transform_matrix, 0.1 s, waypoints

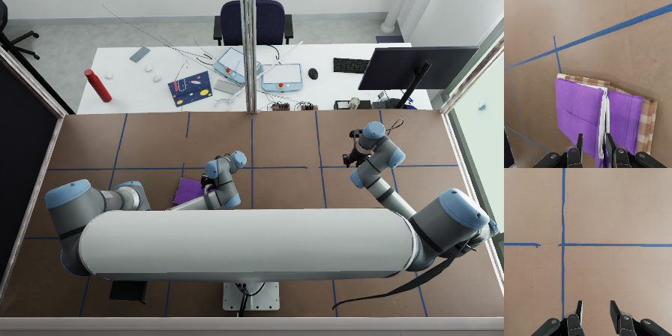R 495 -503 220, 0 0 -100, -1 -100 0, 43. L 440 235 99, -12 60 -79, -17 -80 -58, 36. Camera -163 -26 1544, 44 1 -90, -1 -100 -2
right matrix: 1.000 -0.014 0.003 0.495 -0.014 -1.000 0.003 -0.503 0.003 -0.003 -1.000 0.220; gripper: 0.043
left matrix: 0.978 -0.173 -0.118 0.440 -0.069 -0.797 0.599 0.235 -0.198 -0.578 -0.792 0.099; gripper: 0.036

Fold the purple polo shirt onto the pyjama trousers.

right matrix: 1.000 -0.012 0.005 0.495 -0.012 -1.000 0.003 -0.503 0.005 -0.003 -1.000 0.220; gripper: 0.044
left matrix: 0.978 -0.174 -0.115 0.440 -0.074 -0.804 0.590 0.236 -0.195 -0.568 -0.799 0.098; gripper: 0.035
